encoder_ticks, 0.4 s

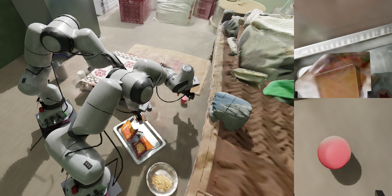R joints 17 56 -12 -79 21 147 -24, 784 -161 109, 25 7 -97, 31 -95 1, 88. L joints -33 30 -8 -130 27 165 -50, 404 -96 82, 12 -3 -99, -29 -96 0, 72. Camera 73 -608 1008, 41 52 -75, 79 -62 0
2243,2681,1913,1150,2290,3723,1774,88,1673,2392,1963,568,2359,3924,1484,72

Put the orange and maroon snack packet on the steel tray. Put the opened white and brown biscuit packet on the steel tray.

2244,2681,1912,1149,2291,3723,1774,88,1626,2484,2023,590,2389,4000,1450,72
